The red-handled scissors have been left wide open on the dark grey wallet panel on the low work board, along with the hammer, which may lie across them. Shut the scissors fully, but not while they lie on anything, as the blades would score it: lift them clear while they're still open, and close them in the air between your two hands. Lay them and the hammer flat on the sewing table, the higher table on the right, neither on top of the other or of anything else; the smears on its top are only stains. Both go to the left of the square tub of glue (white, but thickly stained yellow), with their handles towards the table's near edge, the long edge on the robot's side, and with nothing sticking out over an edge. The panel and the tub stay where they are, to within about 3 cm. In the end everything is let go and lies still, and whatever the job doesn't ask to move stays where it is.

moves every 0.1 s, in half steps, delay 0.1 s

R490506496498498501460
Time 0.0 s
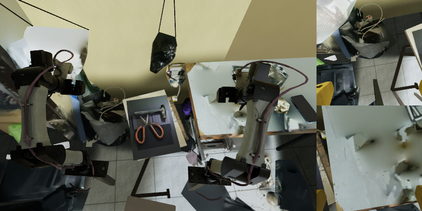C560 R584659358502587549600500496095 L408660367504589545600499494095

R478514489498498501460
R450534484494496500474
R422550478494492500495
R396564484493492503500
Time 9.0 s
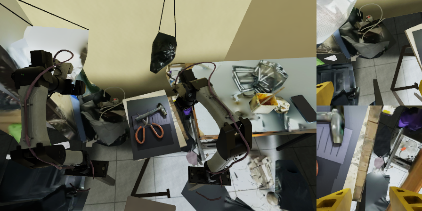C560 R536698369489597521585498553041 L408660367504589545600499494095

R421508487505584507500
R419522492503604507500
R422534506503614507500
R426532520505620507500
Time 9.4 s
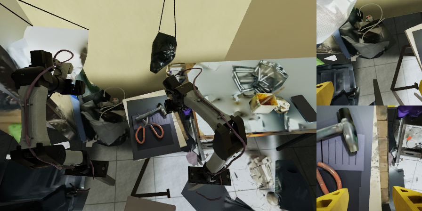C560 R523702365497597523597497522046 L408660367504589545600499494095

R427520532510622509500
R428518536512622508500
R433520532509622505500
R436522528505622502500
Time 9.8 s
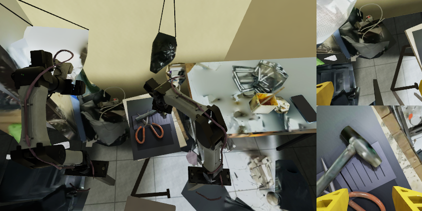C560 R509710370508597524595500468046 L408660367504589545600499494095

R443518525504616500500
R454512519501608497500
R476502505500584494500
R495494493497564493500
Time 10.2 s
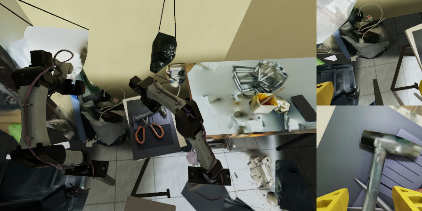C560 R496715378516597520566505425046 L408660367504589545600499494095

R515490479494540490500
R521486476494524490500
R519488477494512492500
R514492481494506492500
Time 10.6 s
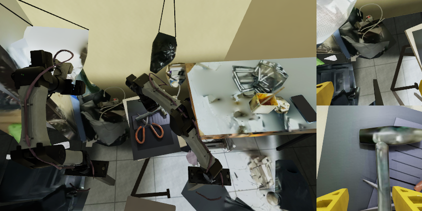C560 R495715378521597516549504413046 L408660367504589545600499494095

R511494485497504493500
R509492485497502493500
R510494487497502493500
R510494487497500493500
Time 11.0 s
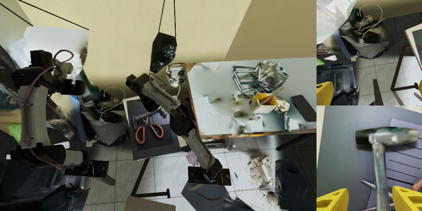C560 R495715378521597515547503412046 L408660367504589545600499494095

R508494488497500493500
R508494488497500493500
R508494488497500493500
R508494488498500494500
R508492488498500494500
R507494491
R507494491
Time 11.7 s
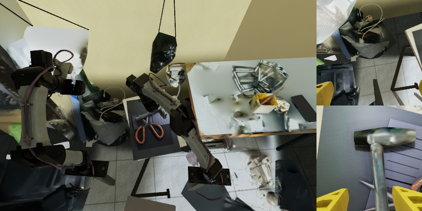C560 R496715377522596514547502412046 L408660367504589545600499494095

R507494491
R505494491
R505494491
R505494491
R505494491
R505492491
R505494491
R505494491
R505494491
R505494491
R513506495498498496500
R519520499498494496500
R528544504498492496500
R527544517503492503500
R516528528510492509500
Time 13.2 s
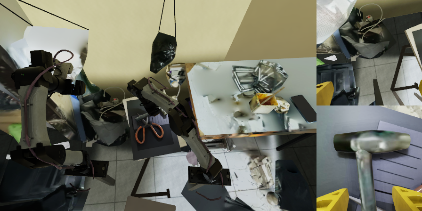C560 R499724374529595509548493413046 L408660367504589545600499494095

R509516537514496514500
R502502536514498514500
R500494530513498512500
R497482525513498510500
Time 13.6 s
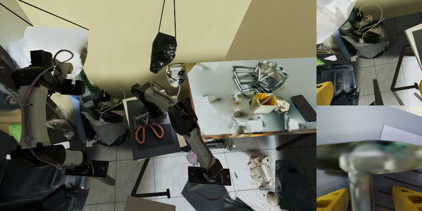C560 R502731376528596510550494413046 L408660367504589545600499494095

R498482522510498509500
R498480520510498509500
R499480518507498508500
R502480516507500506500
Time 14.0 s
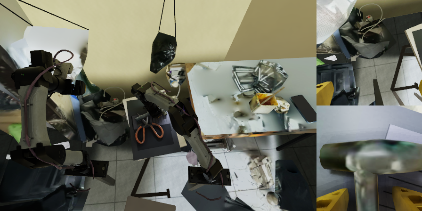C560 R501732376527596512550497414046 L408660367504589545600499494095

R502480516507500506500
R502480516507500506500
R502480516507500506500
R502480514507500506500
R503480514505500507500
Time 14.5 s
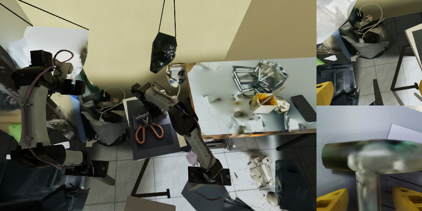C560 R501732377526596513551498414046 L408660367504589545600499494095

R505480511504500505500
R504480509504500505500
R503480507
R502480506
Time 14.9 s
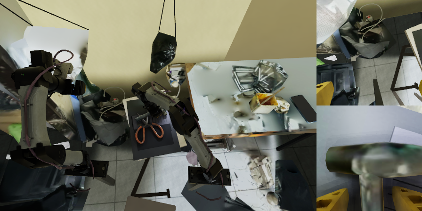C560 R501732378525596513550498414046 L408660367504589545600499494095

R502480506
R502480506
R502480506
R502480506
R502480506
R502482506
R502486504
R500496500
hold
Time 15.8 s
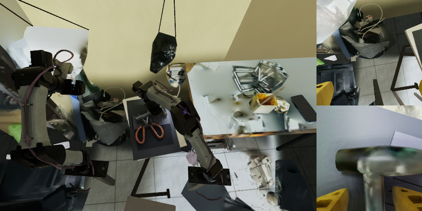C560 R502729379524596515550501414046 L408660367504589545600499494095

hold
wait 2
R497506497
R495512493
R493516492
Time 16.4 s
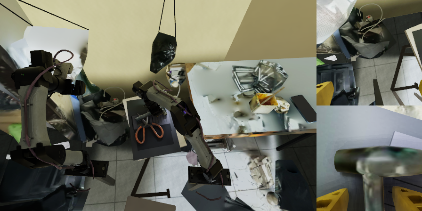C560 R502730379524596515550501414046 L408660367504589545600499494095

R490518491
R491512493
R491510495
R491506495
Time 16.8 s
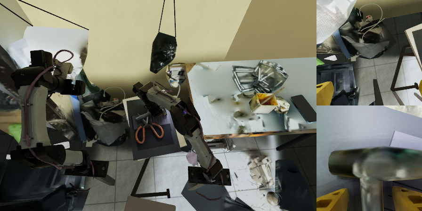C560 R502731378524596515550501414046 L408660367504589545600499494095

R491504495
R491504495
R491504495
R491504495
R491504495
R491504495
R493504494
R494504496
R497504497
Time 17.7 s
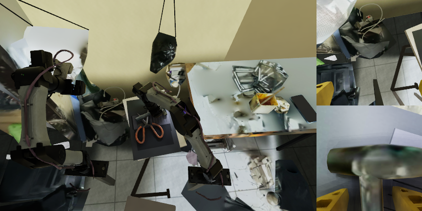C560 R502731378524596515551501414046 L408660367504589545600499494095

R497504499
R499504498
R499504498
R499504498
R499504498
R499504498
R499504498
R499504498
R499504498
R499504498
R499504498
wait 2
R500504500499498498460
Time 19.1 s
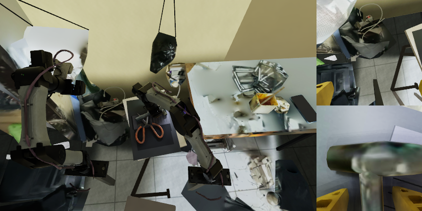C560 R501731378523596515550501414046 L408660367504589545600499494095

R500504500499500498460
R500504500500500500474
R500504500500500500481
R500504500500500500481
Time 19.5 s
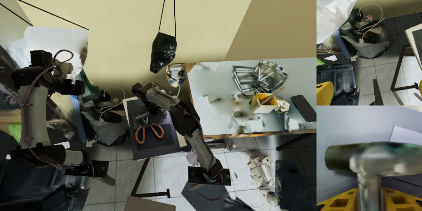C560 R501731378524596515550501414021 L408660367504589545600499494095

R500504500500498500481
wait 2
R500496500
R500488500
R499466498
R498444496
R498424490
R497406486
R498412486
